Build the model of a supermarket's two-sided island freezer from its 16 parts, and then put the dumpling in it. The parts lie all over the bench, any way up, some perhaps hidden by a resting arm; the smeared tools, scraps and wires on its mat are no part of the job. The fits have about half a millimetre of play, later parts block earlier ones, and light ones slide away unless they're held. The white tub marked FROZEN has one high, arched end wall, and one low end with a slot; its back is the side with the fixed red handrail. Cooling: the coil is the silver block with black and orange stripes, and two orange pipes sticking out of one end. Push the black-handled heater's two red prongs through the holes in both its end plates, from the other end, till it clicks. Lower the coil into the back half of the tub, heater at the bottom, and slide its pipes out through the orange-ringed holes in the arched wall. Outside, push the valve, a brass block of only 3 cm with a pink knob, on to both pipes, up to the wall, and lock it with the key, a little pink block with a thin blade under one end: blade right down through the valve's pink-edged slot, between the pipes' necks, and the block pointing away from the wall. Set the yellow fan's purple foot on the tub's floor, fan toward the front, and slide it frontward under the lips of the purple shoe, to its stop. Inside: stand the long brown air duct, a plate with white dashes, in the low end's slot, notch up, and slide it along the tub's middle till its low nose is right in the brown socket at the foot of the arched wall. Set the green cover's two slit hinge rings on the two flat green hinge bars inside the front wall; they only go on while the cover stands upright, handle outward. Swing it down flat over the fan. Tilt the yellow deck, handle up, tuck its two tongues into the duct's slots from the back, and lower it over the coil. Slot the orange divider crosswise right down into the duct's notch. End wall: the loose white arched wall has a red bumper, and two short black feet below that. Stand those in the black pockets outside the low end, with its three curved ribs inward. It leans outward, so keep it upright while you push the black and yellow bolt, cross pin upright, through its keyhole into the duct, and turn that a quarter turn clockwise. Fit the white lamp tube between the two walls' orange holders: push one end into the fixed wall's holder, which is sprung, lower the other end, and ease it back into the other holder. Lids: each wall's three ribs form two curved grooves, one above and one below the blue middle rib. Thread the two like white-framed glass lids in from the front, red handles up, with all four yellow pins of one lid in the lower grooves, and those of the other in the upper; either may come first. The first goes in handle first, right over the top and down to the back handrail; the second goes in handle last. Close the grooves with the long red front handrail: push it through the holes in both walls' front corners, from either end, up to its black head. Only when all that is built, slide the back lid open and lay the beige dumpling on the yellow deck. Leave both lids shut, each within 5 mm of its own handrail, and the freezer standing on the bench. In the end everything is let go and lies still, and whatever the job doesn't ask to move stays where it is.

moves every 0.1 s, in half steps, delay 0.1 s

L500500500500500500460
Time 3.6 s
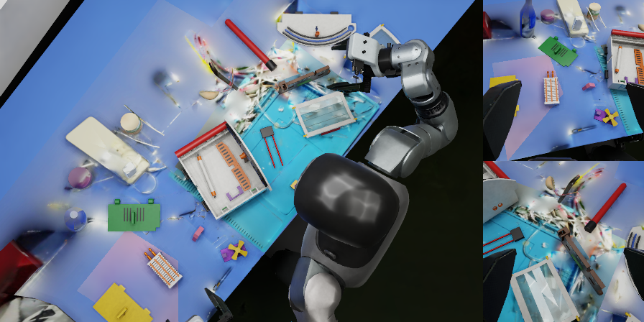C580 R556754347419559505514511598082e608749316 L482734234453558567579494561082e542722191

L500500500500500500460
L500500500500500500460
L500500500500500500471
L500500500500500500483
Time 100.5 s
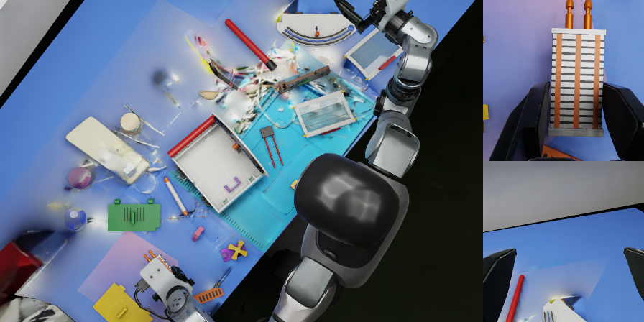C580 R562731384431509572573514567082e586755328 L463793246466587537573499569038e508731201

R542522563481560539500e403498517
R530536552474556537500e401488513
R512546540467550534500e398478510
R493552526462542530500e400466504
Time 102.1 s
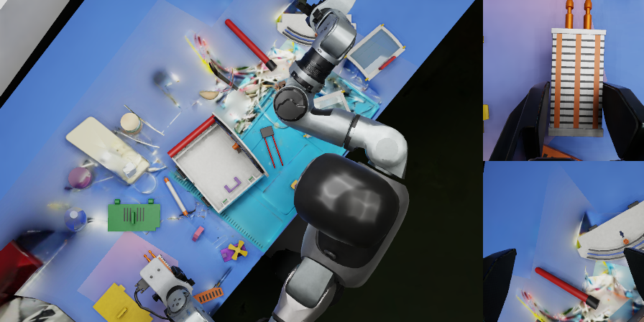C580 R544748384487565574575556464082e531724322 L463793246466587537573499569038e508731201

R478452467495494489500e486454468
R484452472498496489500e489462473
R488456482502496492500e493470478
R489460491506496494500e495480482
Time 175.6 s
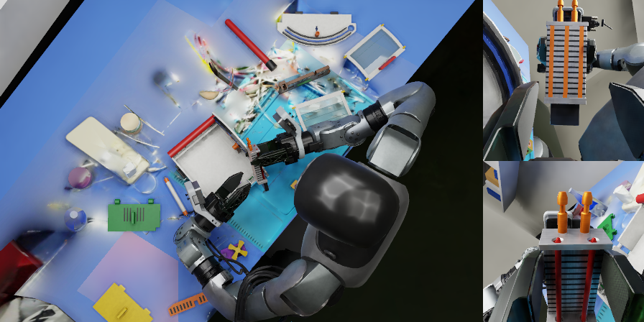C580 R513763301406488468473583548038e595749330 L510764294570475567522418447055e503760230

L500502507503506501500
L501502509
L500502507503504501500
L502500506e488490508
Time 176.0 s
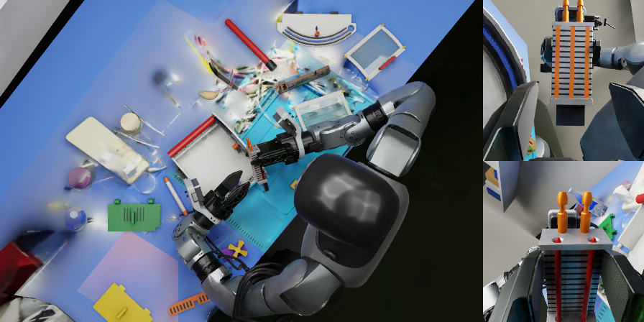C580 R513763301406488468473583548038e595749330 L509766295571475565521419446055e502760233

L501498504e489490505
L502494503
L501494504
L501494504
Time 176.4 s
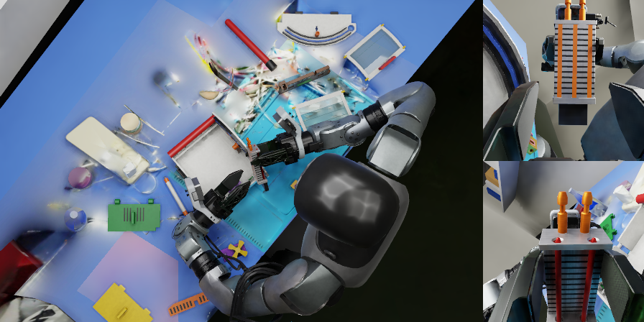C580 R513763301406488468473583548038e595749330 L510766295572475564520419445055e501759233

L499494503
L499494503
L499494503
L499494503
L499494503
L499494503
L499494503
L501496502
hold
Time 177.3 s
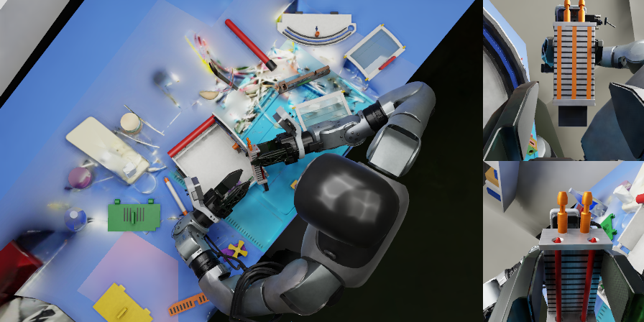C580 R513763301406488468473583548038e595749330 L509766295572475564521419445055e501759233

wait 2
L510496508501500497500
L518494512502498496500
L523492516
L517492515
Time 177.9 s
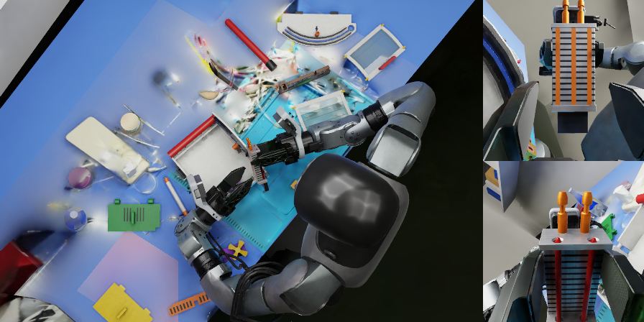C580 R513763301406488468473583548038e595749330 L511765297572473564520420444055e502759234

L514494514
L510498508
L509498506
L510498508
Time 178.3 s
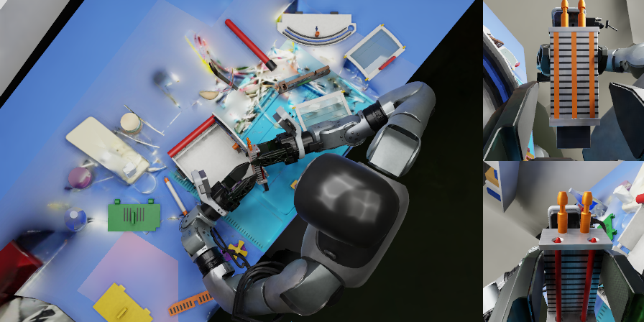C580 R513763301406488468473583548038e595749330 L513764299572473564520420443055e502760234

L514496510
L513496508e496496498
L508498504e495494496
L504500502
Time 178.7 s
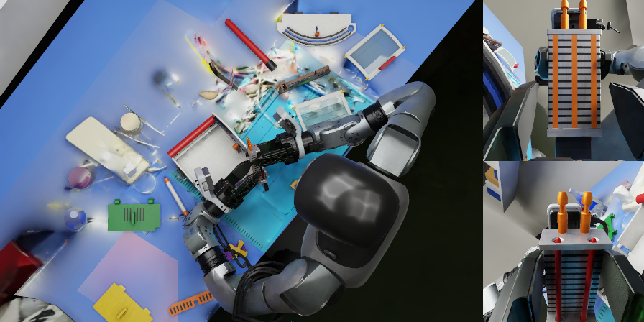C580 R513763301406488468473583548038e595749330 L515763300571473564520420444055e503760234

hold
hold
L500502500500500500460
L500502500498500501460
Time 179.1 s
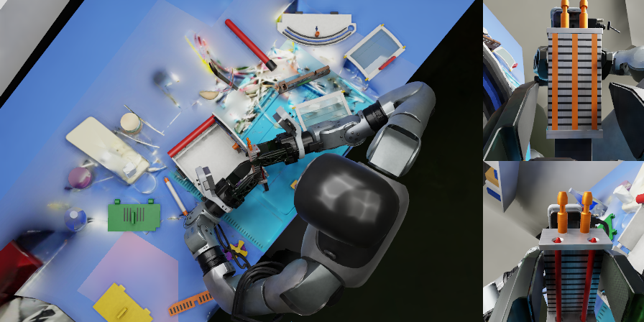C580 R513763301406488468473583548038e595749330 L516763300571472564519419444055e502760234

L500500500500500500460
L500500500500500500462
L499500498500500500462
L499500498500500500462
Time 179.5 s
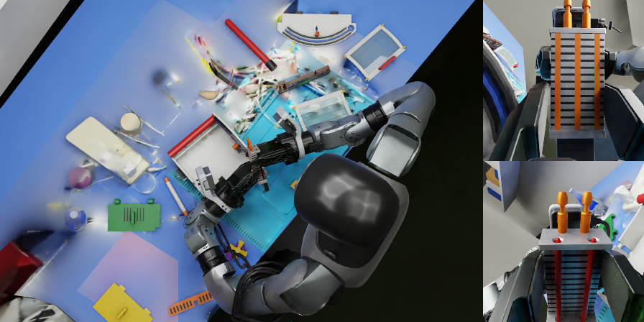C580 R513763301406487468473583548038e595749330 L516763301571473564519419444038e502760234

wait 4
R500502500500502500524
R500502500500502500524
R500502500500500500520
R501504497
R501504497
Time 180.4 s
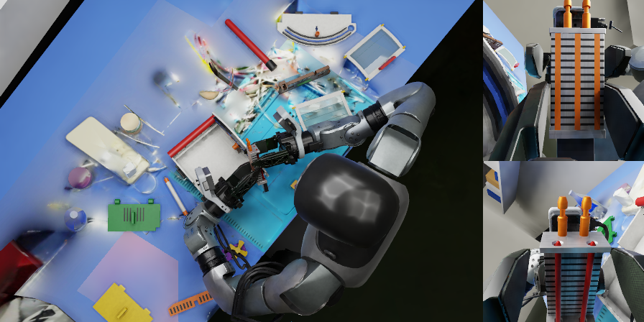C580 R513763301406487469473583548061e595749330 L515764300571473565520419444038e502760234

hold
hold
R506502498
R512502499
R514502503
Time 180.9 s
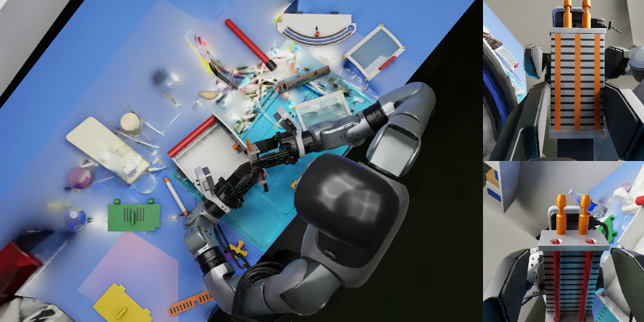C580 R513763301406487469473583548061e595749330 L515763300571473565520419444038e502760234

R512498504
R511498502
R511498502
R508498502
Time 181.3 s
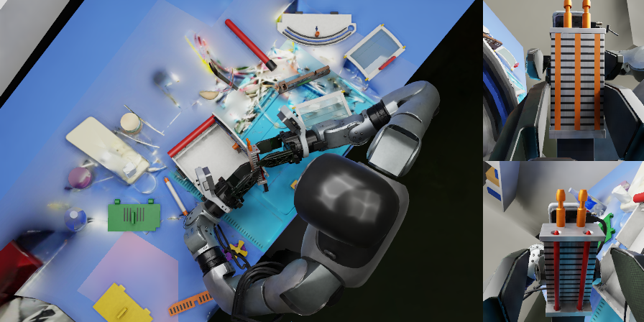C580 R515763301406487468473583548061e597747330 L515763300571473565520419444038e502760234

R507498503
R509500503
R509500503
R509500503
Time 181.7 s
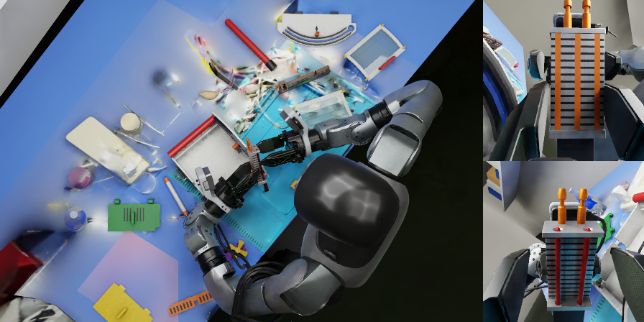C580 R516763302406487468472583549061e598746330 L515763300571473565520419444038e502760234

R509500503
R509500503
R509500503
R509500503
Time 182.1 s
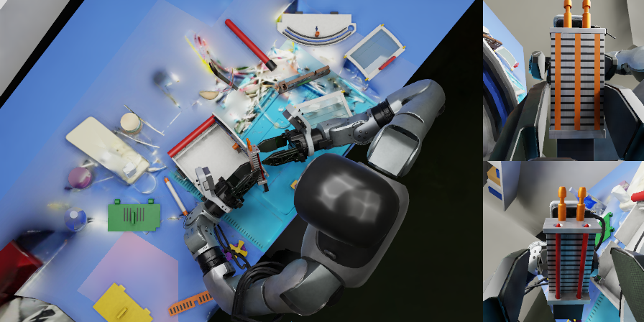C580 R518763302406487468472583549061e599745330 L515763300571473565520419444038e502760234

R509500503
R507500503
hold
hold
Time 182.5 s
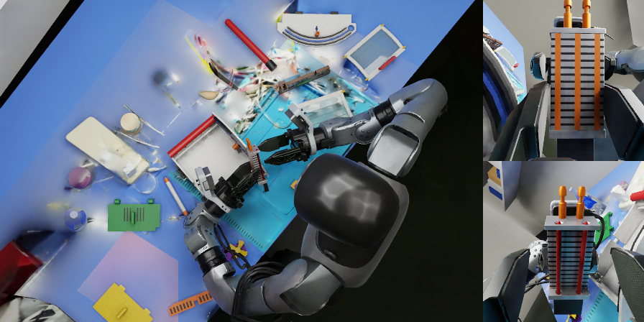C580 R519763303406487468472583549061e600744330 L515763300571473565520419444038e502760234

hold
R507502510498502501500e504494499
R521502532501510504500e516488494
R540502557507520510500e528478491
R555500572513524513500e533472488
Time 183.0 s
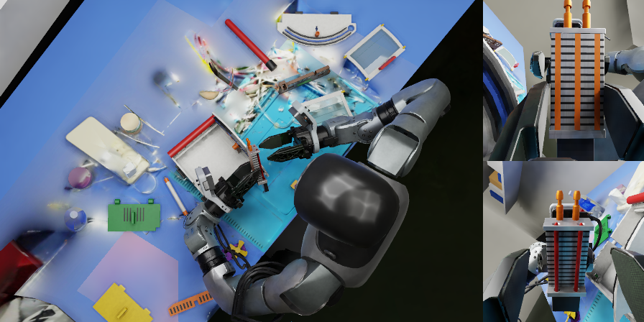C580 R522763305405485471472582549061e601743329 L515763300571473565520419444038e502760234

R557496568517520515500e528472488
R544494548515514512500e519480492
R521496524510508508500e508492497
R507498510504504502500
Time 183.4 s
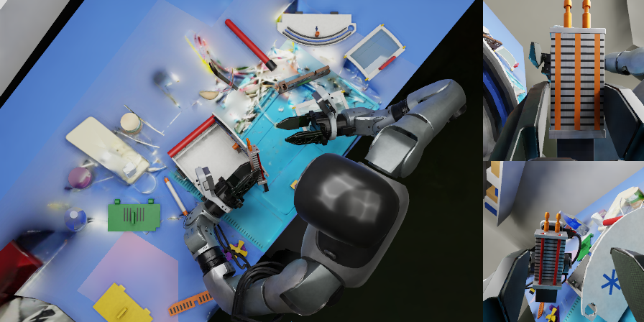C580 R530763315404480480472576559061e606739328 L515763300571473565520419444038e502760234

R502504503
R503504501
R502504499
R502504499
R502504499
R503504501
R503504501
R501504502
R500504500
R502506499
R502504499
R502504499
R502504499 L497492502499502517490
R503506501 L492484503499504534490
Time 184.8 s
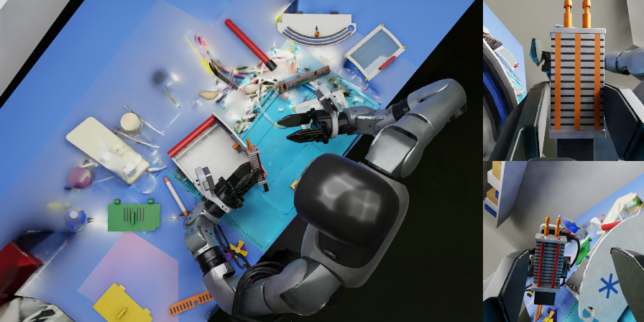C580 R531763316404479481472575560061e606738328 L515763300572473565520420444038e502759234

R503506501 L485484503499508546490
R501504502 L482488502498508547490
R500504500 L474498505495508547490
R501504502 L470504506495510547490
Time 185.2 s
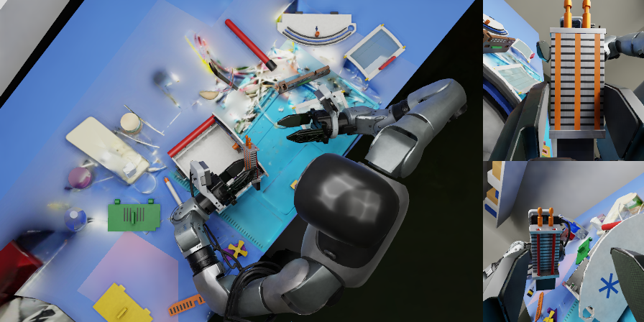C580 R531763316404479481472575560061e606738328 L513761301578493562538427443038e497754234

R503506501 L461512507495510547490
R502504499 L453518505495508547490
R502504499 L448522508498508547490
R500504500 L445524508498508547490
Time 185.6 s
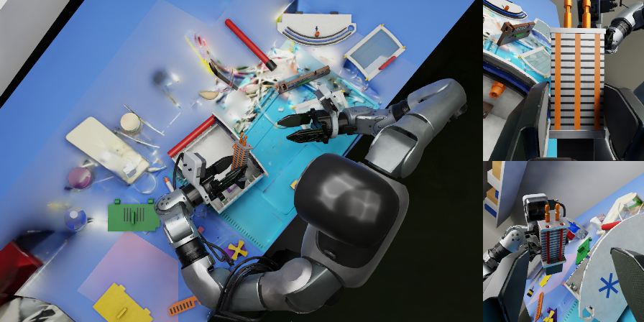C580 R531763316404479481472575560061e606738328 L507762302581516556553439441038e493748238

R501504502 L446528509498510547490
R501504502 L446530509498510547490e486462533
R501504502 L447532511499512549490e489464534
R502504499 L448534508498512547490
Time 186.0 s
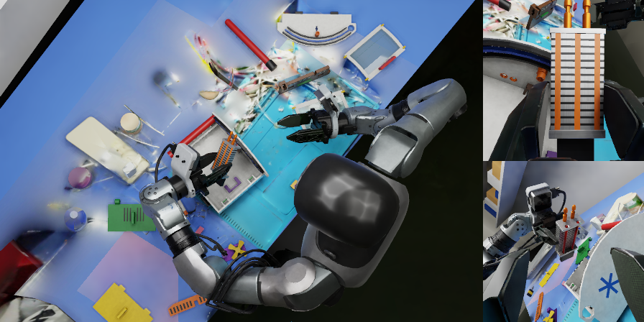C580 R531763316404479481472575560061e606738328 L499767304577539550563455437038e490743244

R502504499 L451536509496512548490
R502504499 L452534508496512548490
R501504502 L455532508496512548490
R501504502 L462530508497512545490
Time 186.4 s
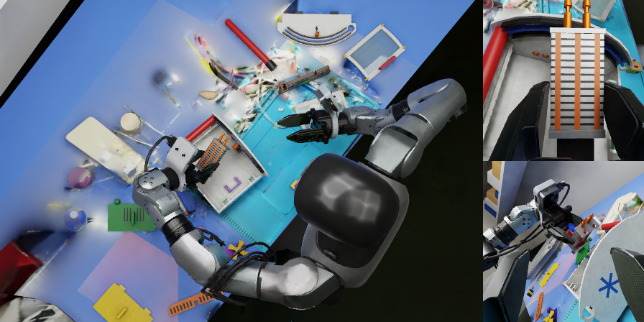C580 R531763316404479481472575560061e606738328 L493774306568559543568471433038e490739250

R501504502 L471520507499508534490
L478516507498508530490
R502504499 L481512511498508530490
L482512512498508530490e496478508
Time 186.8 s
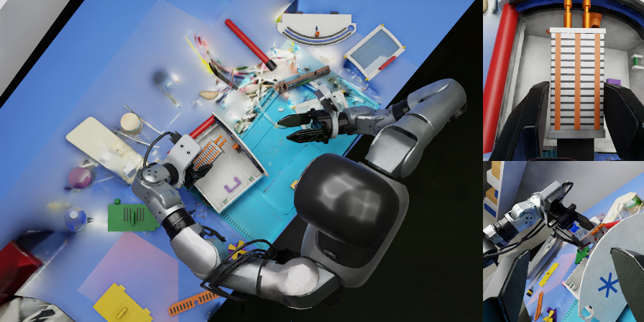C580 R531763316404480481472575560061e606738328 L489779306558572538568482429038e490738253

L485506510499506524490e496478505
L491508508500506522490
L490510507499506524490
L487508509500508529490
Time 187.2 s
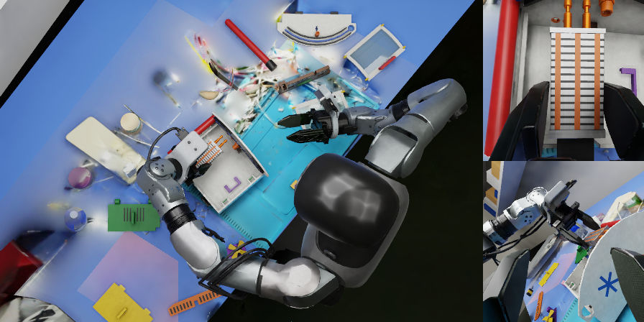C580 R531763316404480481473575560061e606738328 L489782307550580533566490425038e490736254

L484506508501506526490
L484500506499502517490
L485496503502498511490
L485492503502496506490
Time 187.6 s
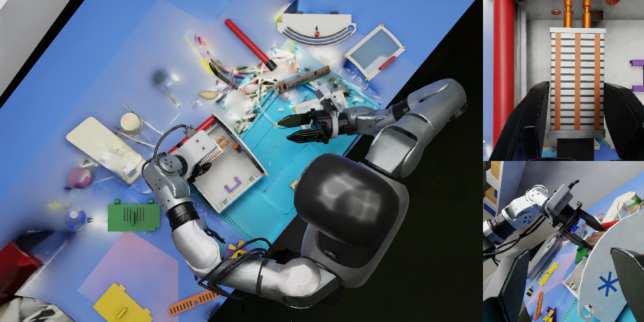C580 R531763316404480481473576560061e606738328 L489785308544585531562496422038e490736254

L486492504502496506490
L486494504501496504490
L488494503
L489492505
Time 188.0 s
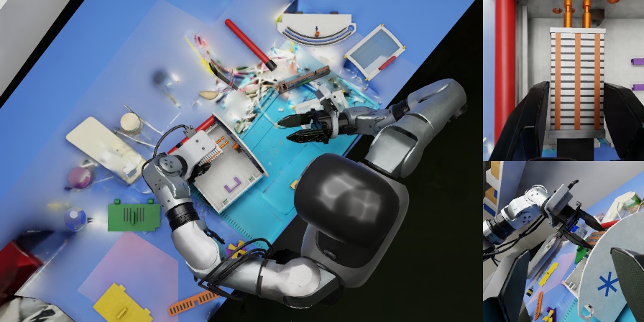C580 R531763316404480482473576560061e606738328 L488785308543585531563496422038e489736253

L489492505
L488492503
L488492503
L488492503
L488492503502498506490
L486492504502498506490
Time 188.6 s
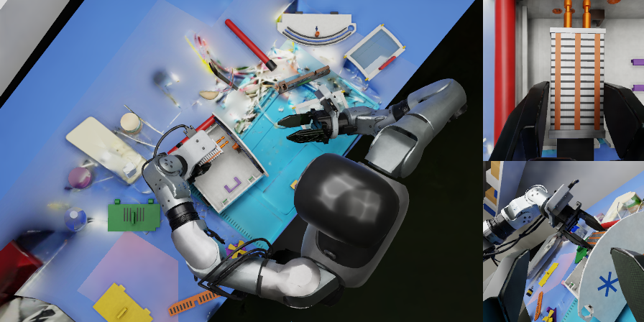C580 R531763316404480482473576560061e606738328 L488784308543585531563497422038e489736253

L489494502
L491496504
L491496504
L491494504
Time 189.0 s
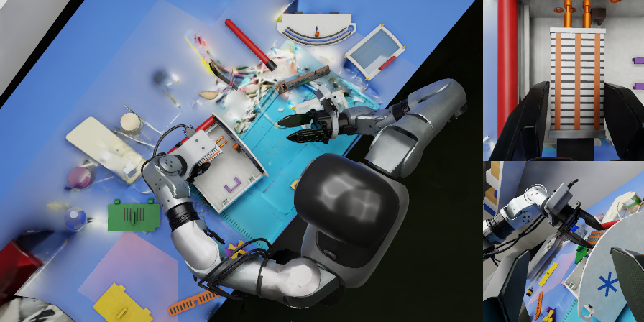C580 R531763316404480482473576560061e606738328 L488784308542585531563497422038e489735253

L492494503
L493494504
L493494504
L492494503
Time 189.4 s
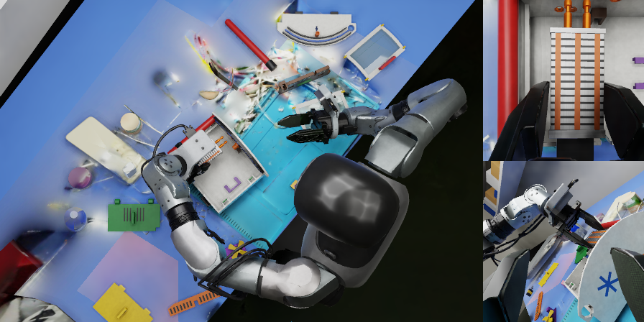C580 R531763316404480482473576560061e606738328 L488784308542585531563497422038e489735253

L492494503
L493494504
L492494503
L492494503
L497496502
L500498500501500502490
hold
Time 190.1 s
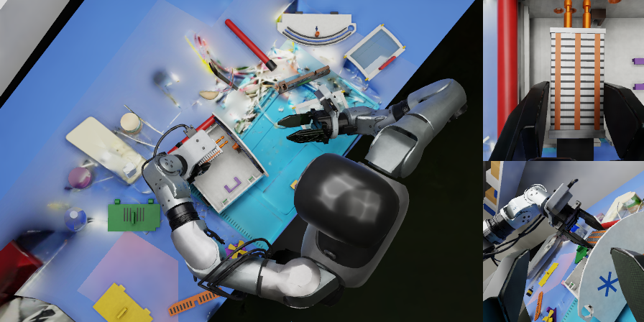C580 R531763316404480482473576560061e606738328 L488784308542585531562498422038e489735253

L496498501
L494498499
L493500500
L493498500
L494498502
L497498502
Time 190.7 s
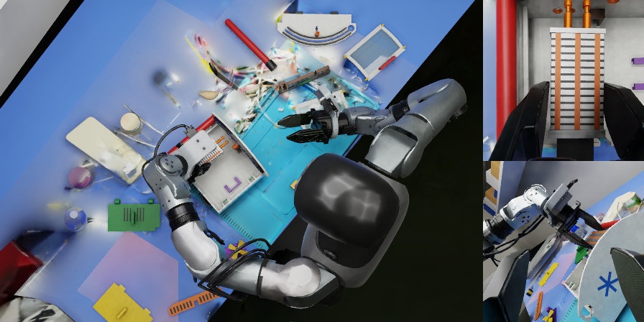C580 R531763316404480482473576560061e606738328 L488784308542585531562498422038e489735253

L496498501
L496498501
L496498501
L496498501
L496498501
L496498501
L496500501
L496498501
L496498501
L496498501
L496498501
L496500501
L496498501
L496498501
L497498502
L497498502
L502508513
L508518523499496503490
L506530520
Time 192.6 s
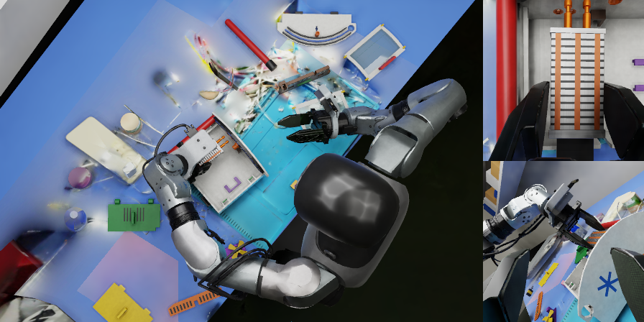C580 R531763316404480482473576560061e606738328 L489785308542585531562497422038e489735253

L498536508
L494530502
L494522502
L497520502
